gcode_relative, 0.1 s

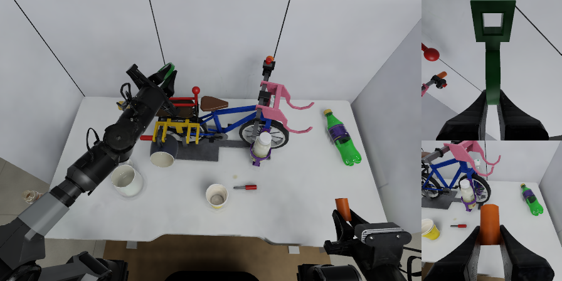R 125 -294 293, 88 9 -47, 10 -99 0, 24. L 422 111 430, 94 -34 -5, 26 61 75, 12. Camera 1 -6 850, 49 2 -87, 3 -100 -1

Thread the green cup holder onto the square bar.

T1 G91 G1 X0.0 Y0.0 Z0.0 A0.0 B0.0 C0.0 S9.4
T2 G91 G1 X-2.4 Y-6.9 Z-1.2 A0.5 B-0.2 C-0.5 S0.0
